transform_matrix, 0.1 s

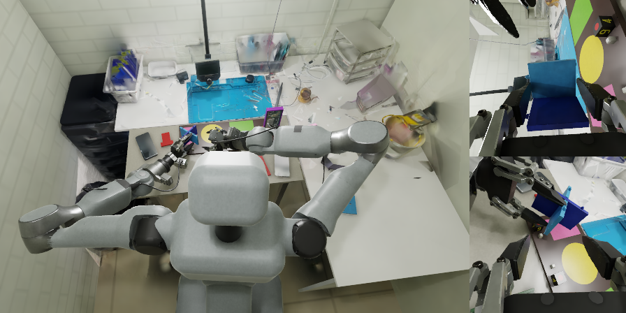R 452 127 162, 38 71 -59, 92 -22 33, 68. L 480 197 124, 84 -53 -11, -14 -2 -99, 56. Camera -187 -14 1140, 50 1 -87, 4 -100 1
right matrix: -0.107 0.917 0.384 0.452 0.674 -0.217 0.707 0.127 0.731 0.334 -0.595 0.162; gripper: 0.068
left matrix: -0.526 -0.141 0.839 0.480 -0.845 -0.022 -0.534 0.197 0.094 -0.990 -0.107 0.124; gripper: 0.056

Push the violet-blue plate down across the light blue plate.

right matrix: 0.118 0.923 0.367 0.455 0.673 -0.346 0.654 0.134 0.730 0.170 -0.662 0.172; gripper: 0.069
left matrix: -0.525 -0.138 0.840 0.480 -0.846 -0.020 -0.532 0.198 0.090 -0.990 -0.106 0.124; gripper: 0.015
